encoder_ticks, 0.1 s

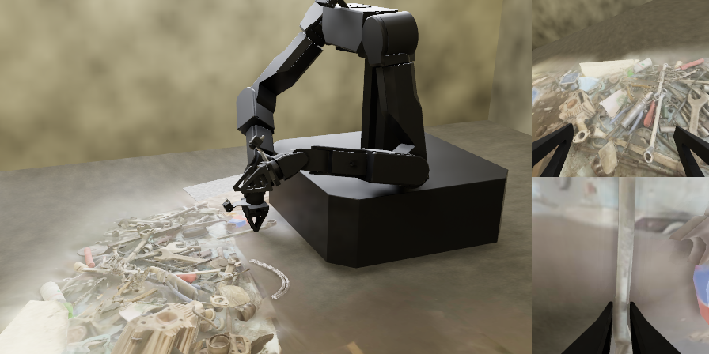R joints -37 14 97 -72 -102 -57 26, 300 -63 25, -1 1 -100, 1 -100 -1, 17. L joints -5 -12 -4 105 -6 -2 -31, 440 240 290, 93 2 -36, -10 -95 -31, 99. Camera 891 1694 876, -32 -88 -34, -94 34 0
1621,2204,3146,1233,886,1400,2348,17,1997,1912,2000,3241,1977,2026,1697,99

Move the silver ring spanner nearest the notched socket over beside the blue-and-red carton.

1632,2203,3151,1237,884,1397,2348,0,1997,1909,2002,3244,1981,2023,1694,99
